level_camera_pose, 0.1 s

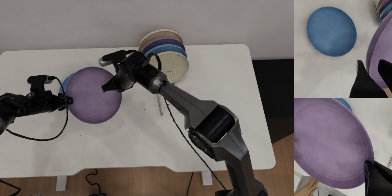R -99 758 381, -27 94 20, 87 15 47, 3. L -287 781 338, 39 81 43, 92 -39 -11, 30. Camera 994, -1 91 41, 100 1 0
R475690345473594520587515547003 L428695334539581543592461489030

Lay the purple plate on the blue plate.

R475690345473594520587515547000 L428696336539581544592462489030
